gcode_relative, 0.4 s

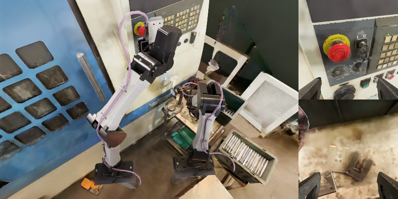R 348 -342 101, 21 -41 -88, -88 -47 1, 67. L 386 -20 688, 97 17 -17, 18 -98 0, 66. Camera -145 14 1046, 56 -2 -83, -8 -100 -3

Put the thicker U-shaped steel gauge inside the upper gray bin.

T1 G91 G1 X0.4 Y8.9 Z-9.2 A4.0 B1.6 C-15.0 S68.3
T2 G91 G1 X0.0 Y0.0 Z0.0 A0.0 B0.0 C0.0 S66.1
